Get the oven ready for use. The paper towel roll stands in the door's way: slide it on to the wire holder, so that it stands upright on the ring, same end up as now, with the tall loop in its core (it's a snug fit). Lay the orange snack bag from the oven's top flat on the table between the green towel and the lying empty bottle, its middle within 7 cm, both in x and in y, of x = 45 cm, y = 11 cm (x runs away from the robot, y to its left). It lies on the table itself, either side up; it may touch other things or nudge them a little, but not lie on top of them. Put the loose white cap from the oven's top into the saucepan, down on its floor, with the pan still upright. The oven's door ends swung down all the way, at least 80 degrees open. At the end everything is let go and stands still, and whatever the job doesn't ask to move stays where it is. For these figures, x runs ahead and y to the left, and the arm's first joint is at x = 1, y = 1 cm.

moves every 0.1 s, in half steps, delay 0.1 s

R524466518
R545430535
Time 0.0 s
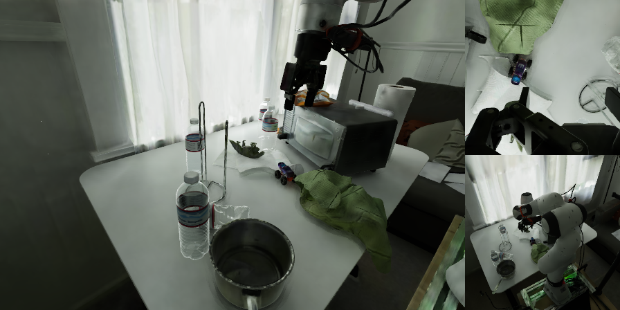C527 R543540390494600498426494433088e616427305

R569398551
R582376559
R591372563
R596378562
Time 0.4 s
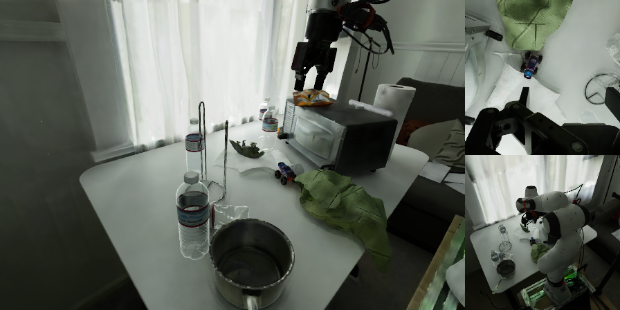C527 R552525398493600498425493434088e618427303

R601390566
R606400571
R601420568501498494494
R591436563499500494494
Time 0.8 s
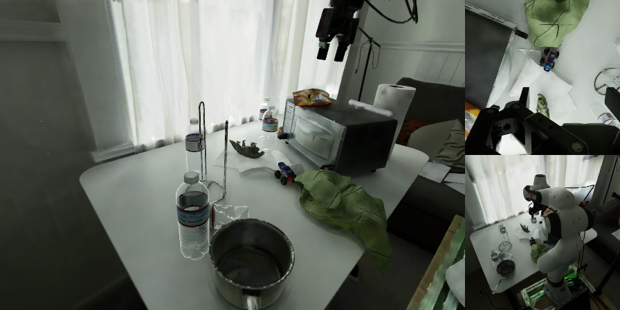C527 R567510409492600499425493434087e621427301

R573454552499500494500
R569462553499498492500
R570466556499498492500
R572466556499500492500
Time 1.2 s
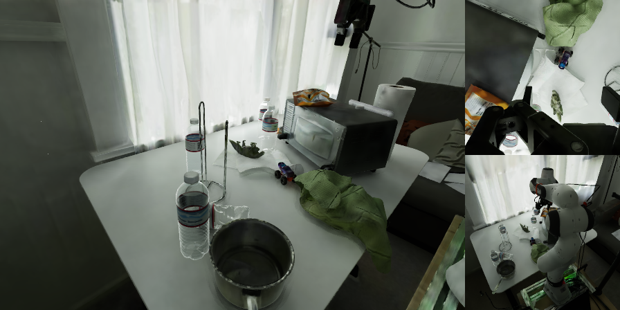C527 R577503416493600500424495435082e621427303

R578466559499500492491
R580468561497500491491
R581468561497500491493
R583468564497500491496
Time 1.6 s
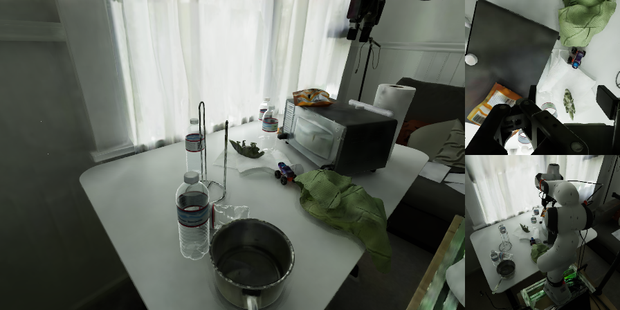C527 R588499424494600500423496436073e619427307

R583468564499500492500
R585468564499500492500
R562478546499498494500
R562476546497498493495
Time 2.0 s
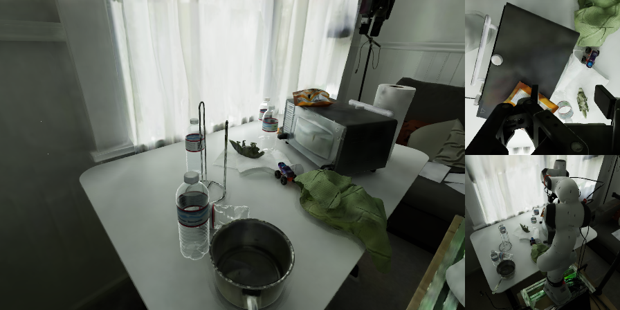C527 R599495432496600501422497437068e618427313

R563476550497498493495
R569472553497500493500
R558478545
R550480540
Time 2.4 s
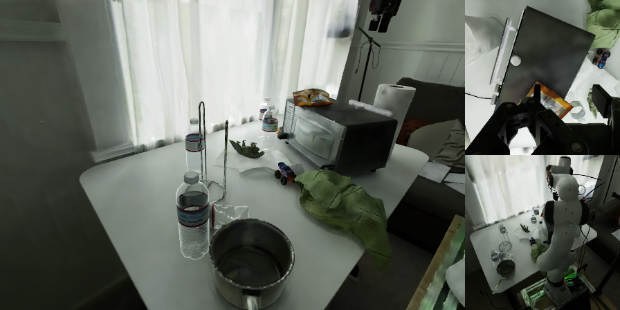C527 R608492438498600501422499438063e616428318

R541482537
R535482534
R530484529498500500500
R524486526
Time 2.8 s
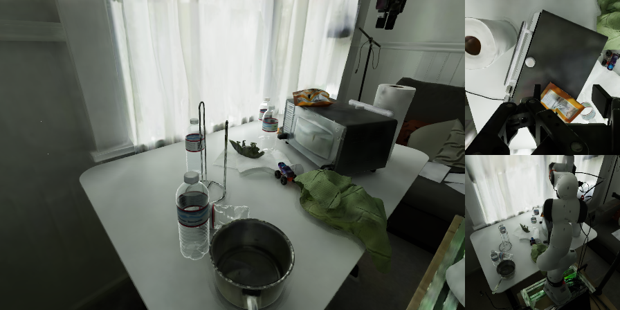C527 R614490442500600501421501438063e615429323

R519488521
R515488519
R514488516
R514490516
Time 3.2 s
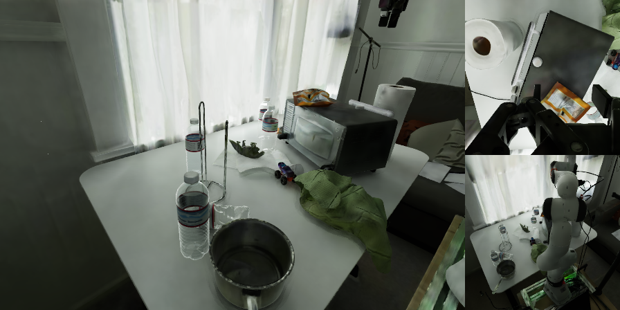C527 R617489445501600501421501439063e614429325

R514490514
R510492512
R505494509
R501496506
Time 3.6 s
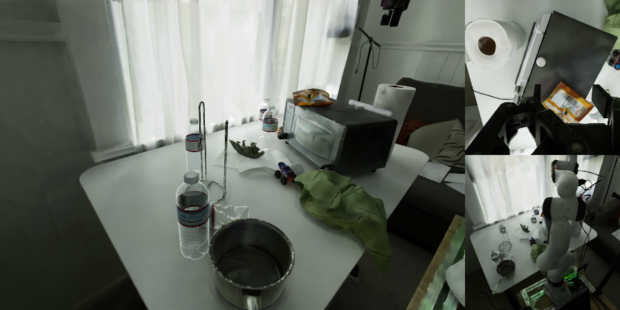C527 R619488446501600501421501439063e614430327

R499496504
R499496504
R500496502
hold
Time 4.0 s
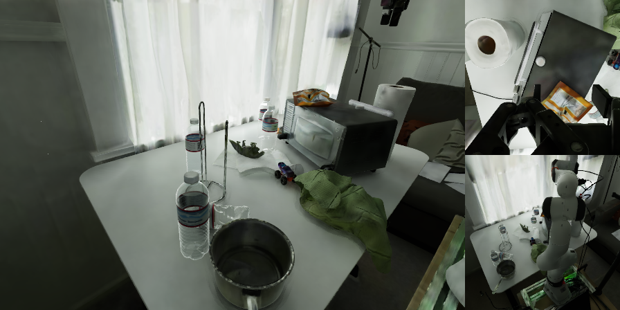C527 R618488446500600500421500438063e613430328

hold
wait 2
R503528507500490500493
R504558513500478500493
R503576517500474500495
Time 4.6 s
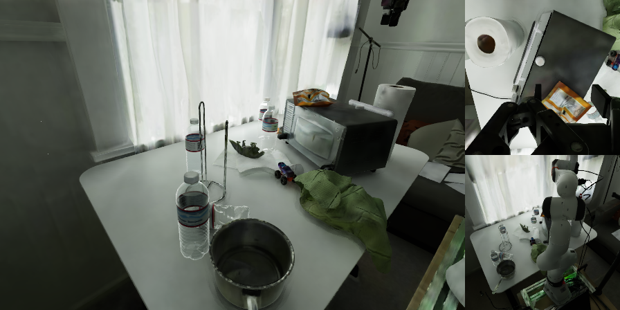C527 R619489447500600499424499435056e613430329

R503594521502472500500
R503600521502470500500
R501592516504470501500
R502592514504468501495
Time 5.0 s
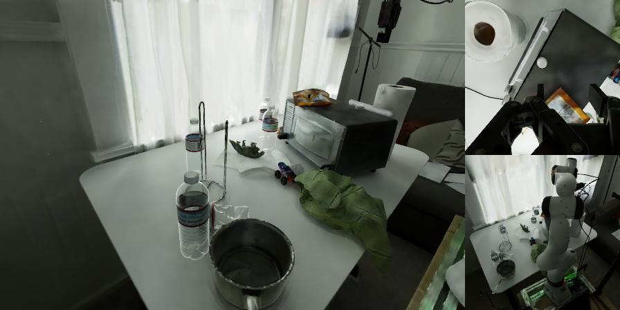C527 R619503450501600498435499424056e612431333

R502594514506468501495
R500588512506470503500
R500590512504468503500
R500588512504468503500
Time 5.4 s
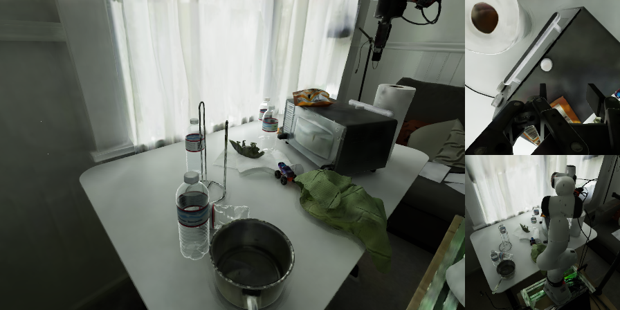C527 R620515453501600498448499415051e610433336

R500584514504470501500
R498562510506480501500
R497552508506482501495
R495544505506484503495
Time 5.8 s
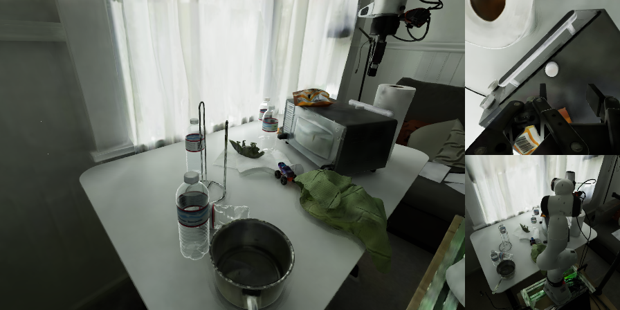C527 R621526455501600498459498409050e609434340

R493540503506484503500
R493538503506486503500
R493534503504488501500
R493530503504490501500
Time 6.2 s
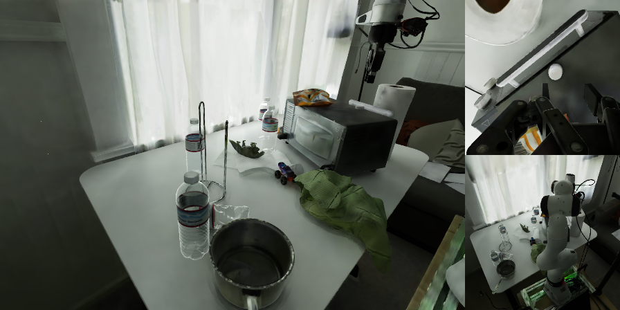C527 R621531456501600498465498406046e609435342

R493526503506490501500
R493526503506492503500
R492524501506492503500
R492520499506494503500
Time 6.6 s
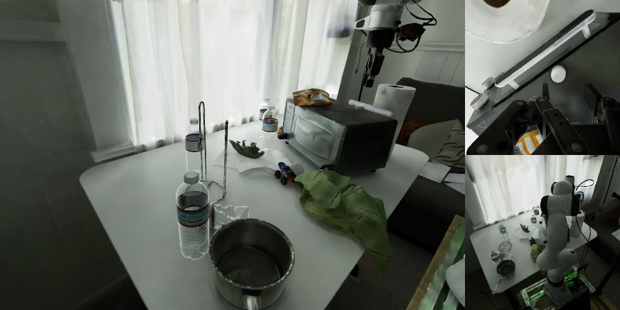C527 R622534456501600498469498405046e608436343

R492516499504496501500
R492510499
R492508499
R492506499506498501500
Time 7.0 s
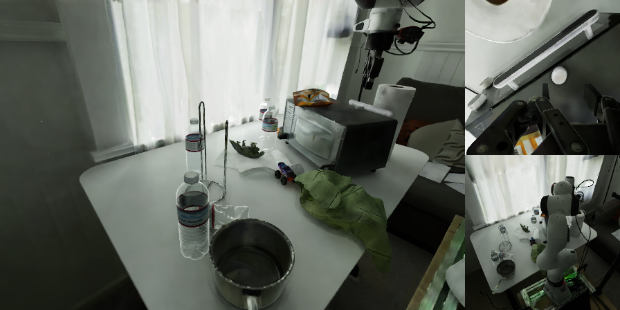C527 R622535456501600498470498405046e608436344

R492504499506498501500
R492504497506498501500
R492504497
R492504497
R492504497
R492504497
R492504497
R493504493
R495500491
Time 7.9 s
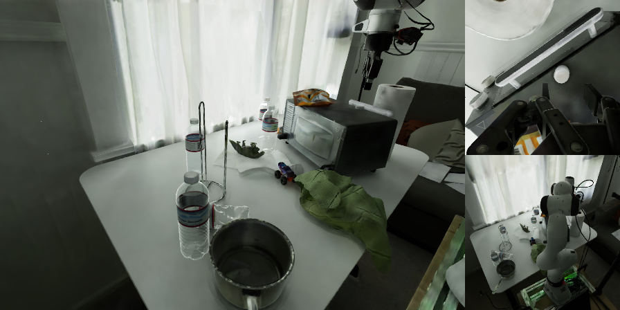C527 R621536457501600499471500404046e608436344

R497496491
R499494492
R499494492
R499494492
R499494492
R499494494
R499520494
R499542494
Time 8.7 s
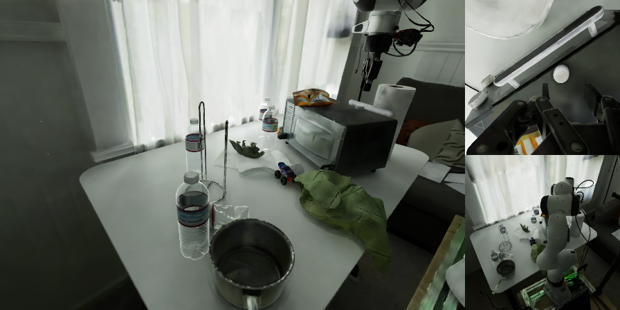C527 R621537457501600500471500404046e608436343

R497554491
R497556495
R498552500
R499546504
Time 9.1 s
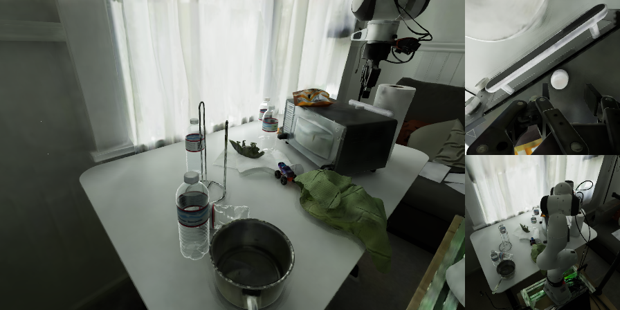C527 R620544455501600500471500404046e608436344

R501538504
R501532506
R499528506
R499526506
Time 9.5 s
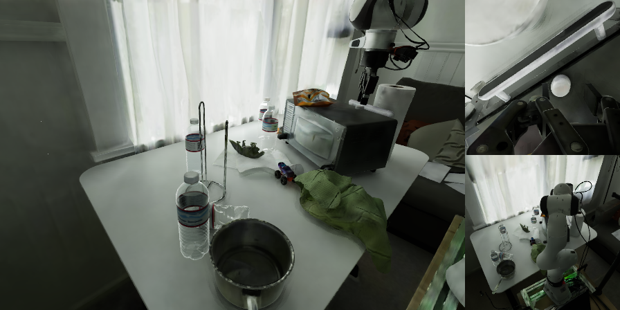C527 R621549455501600500471500404046e607437345

R499524506
R501524506
R501520506
R501514506
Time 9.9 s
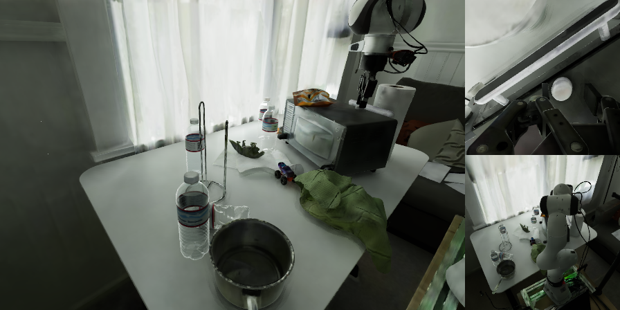C527 R620552455501600500471500404046e607438346

R499510506
R499506506
R499506506
R501506506
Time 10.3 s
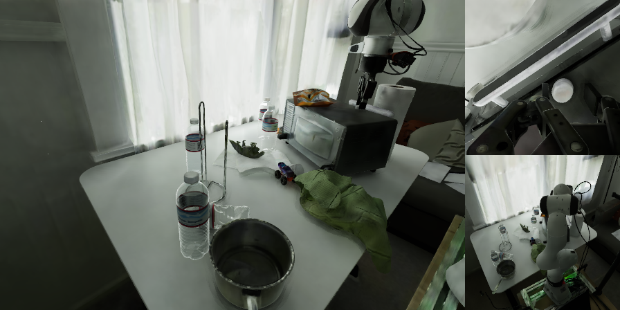C527 R620553455500600500471500404046e607438347

R501504506
R501502504
R501500504
R501498504
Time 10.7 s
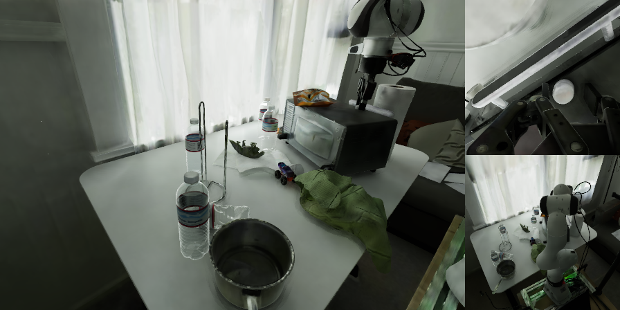C527 R620553455500600500471500404046e607438347

R501498504
R501498504
R499498504
R499498504
R499498504
R499498504
R499498504
R499498504500500500460
R499500504500500500460
R500500502498500500460
R500502502498500500466
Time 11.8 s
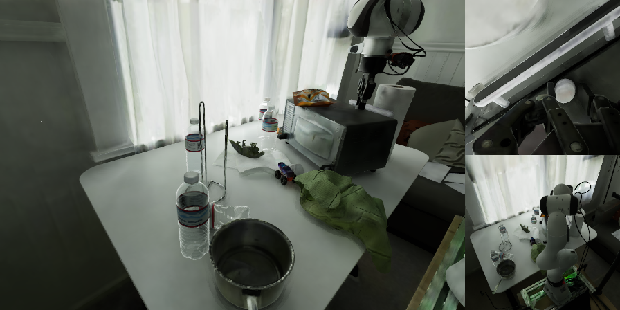C527 R620553456500600501471501404030e607438347

R500502500498500500474
R500502500498500500474
R500502498498500500474
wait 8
R493462493
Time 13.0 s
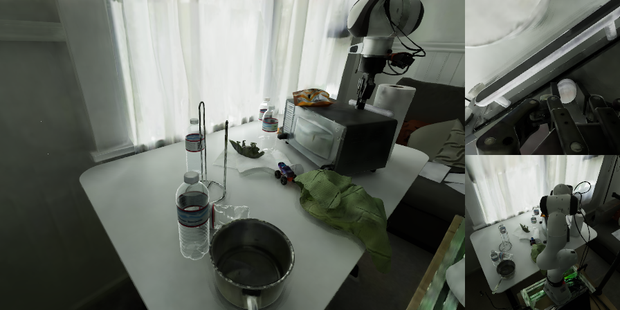C527 R620553456500600500471501404026e607438347

R488422488
R471406467
R454400444
R444424420
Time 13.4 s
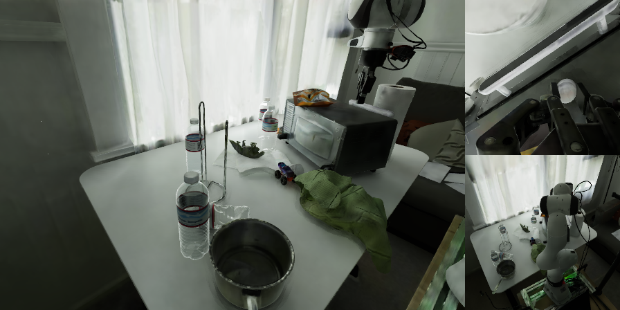C527 R617544455499600499472499404026e608437344

R436452405
R439476399
R441490396
R443494396
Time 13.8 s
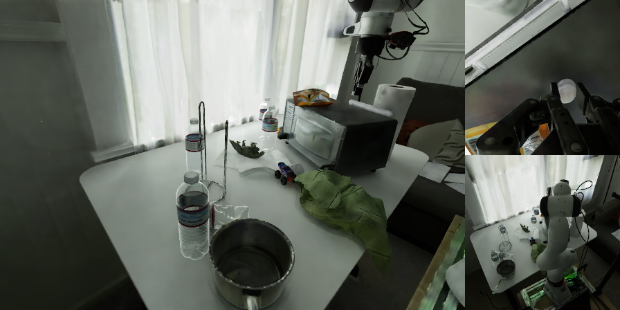C527 R607539445499600498472498404026e609432334

R443494398
R460494421507502497490
R459492423509502497490
R458494421509502497490
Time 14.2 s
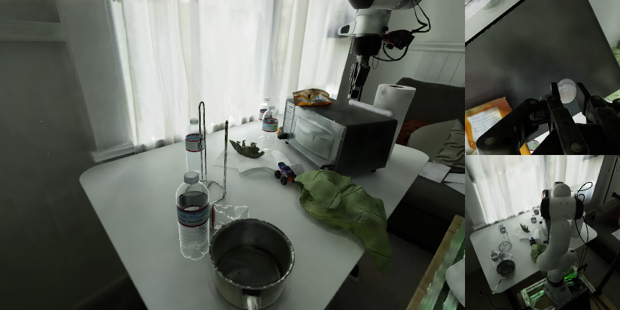C527 R599539434499600496472496404026e611429326

R449494413509502497490
R460494429509502497490
R459494429508502499490
R457494424508502499490
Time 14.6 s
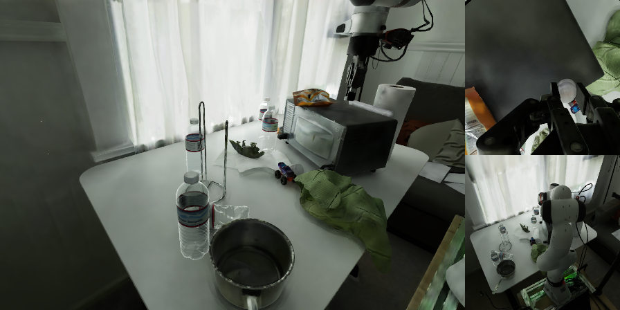C527 R592539425499600496472496404026e613428319

R450496417509502497490
R462496433509502497490
R460496431510502498490
R459496427510502498490
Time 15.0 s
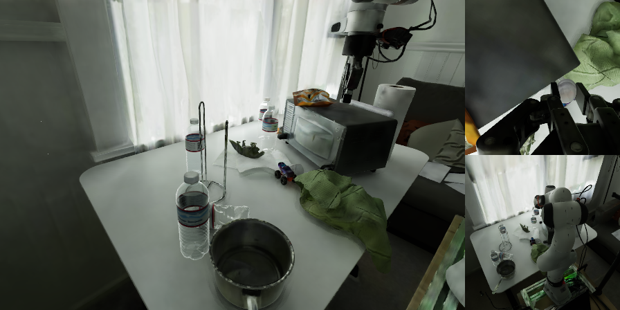C527 R585539416499600496472496404026e615427312

R450496417509502497490
R462496433509502497490
R462496431510502500490
R460496429510504500490
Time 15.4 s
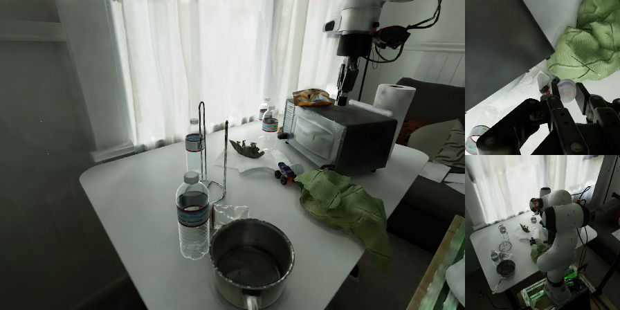C527 R577539407500600496473496404026e617427307

R454496420508504499490
R464496436508502499490
R462496431508502499490
R459498427508504499490
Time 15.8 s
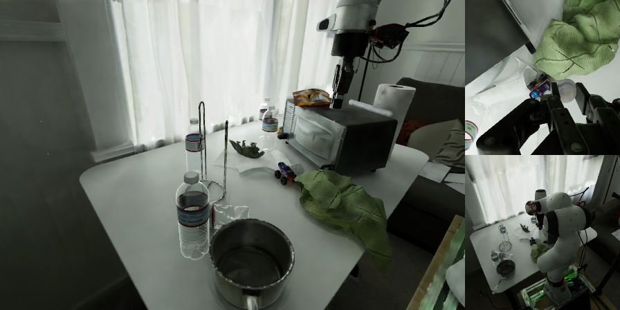C527 R570538398501600497473497404026e619427302

R450498417508504501490
R462498433508504501490
R459498429508504503490
R455498426506504503490
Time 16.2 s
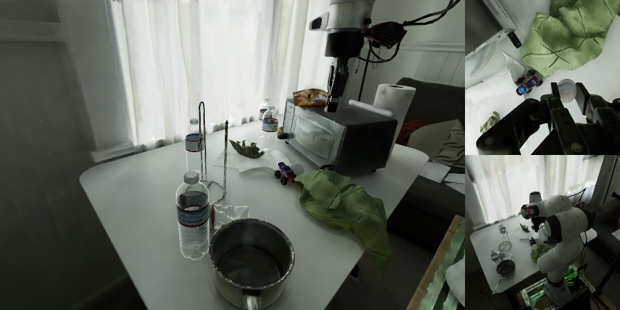C527 R563539390502600498473499404026e621428297

R446498417505504505490
R460498431505504505490
R460498429505504505490
R457498426504504503490
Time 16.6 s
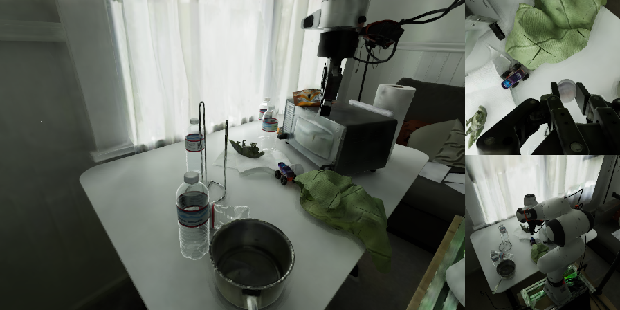C527 R556539381502600498473499404026e622428294

R448498417504504503490
R462498431504504503490
R462498429504504503490
R463500427504506503490
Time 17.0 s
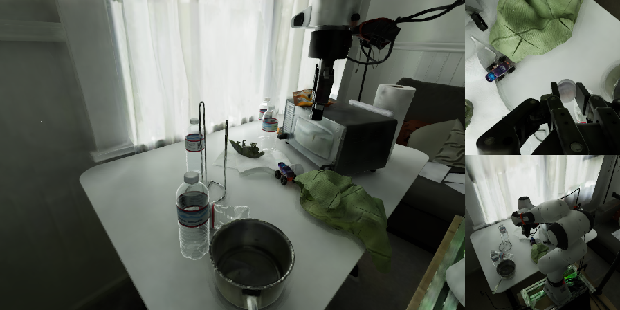C527 R548539372502600499473499404026e623429292

R454500418504506503490
R449504411504504503490
R449506409504504503490
R454508416504504503490
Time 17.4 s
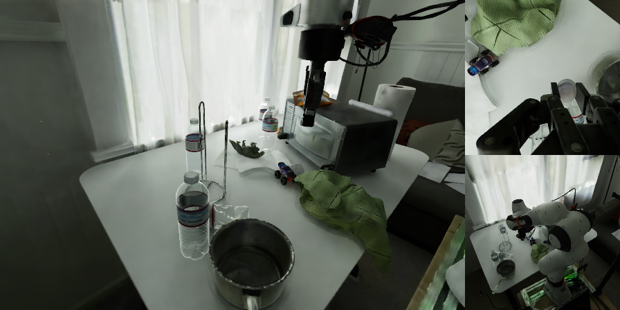C527 R539539361502600498473499404026e623429291

R456514418504510503490
R454520420505514505490
R452526422505516505490
R451534424505520505490
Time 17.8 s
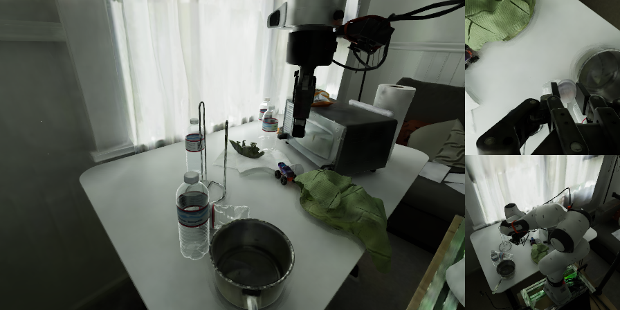C527 R531541349502600499470499405026e622429290

R451540426504524503490
R451546426504526503490
R464536446502522502490
R464540446502522502490
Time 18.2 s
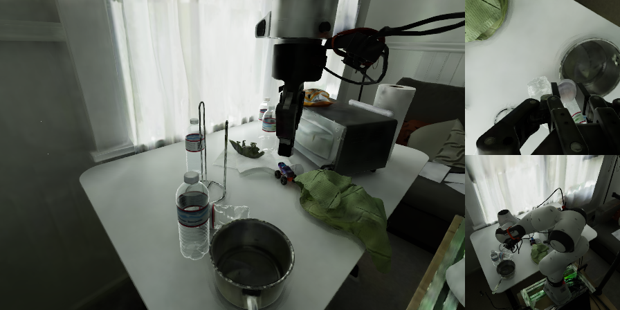C527 R524546338502600499461500408026e619428291

R462542445503526505490
R457546441503526505490
R465538450504522503490
R471534455502520502490
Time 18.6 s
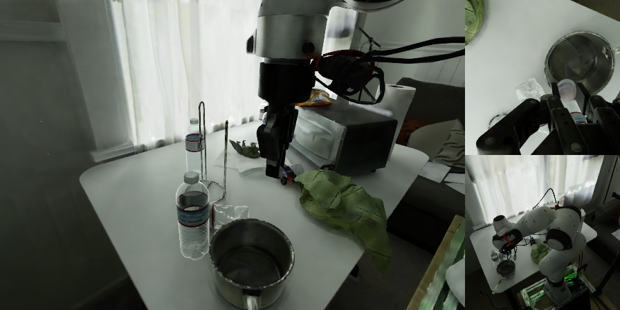C527 R519552330502600499452500412026e615428293

R474528461501518504490
R473524465501516504490
R475520468501514504490
R478516472502514502490
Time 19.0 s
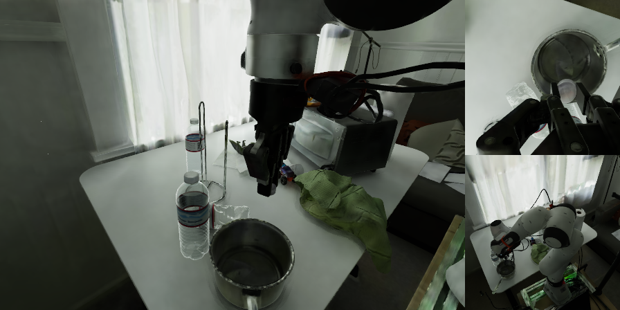C527 R515557326502600499447500415026e611427295

R479514477502512502490
R483512481504510503490
R484510483504510503490
R486510486504508503490
